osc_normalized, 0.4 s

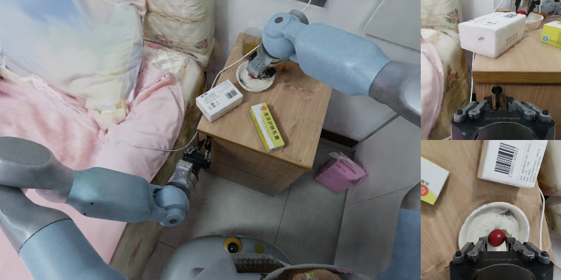R 685 -59 36, 32 6 -94, 62 74 26, 30. L 464 101 -49, 82 -29 -50, -33 -94 0, 20. Camera 122 79 807, 38 1 -93, 3 -100 0

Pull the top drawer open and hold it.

[-0.002, -0.002, -0.058, 0.000, 0.000, 0.000, 0.59, 0.002, 0.004, -0.001, 0.001, -0.002, -0.008, 1.00]
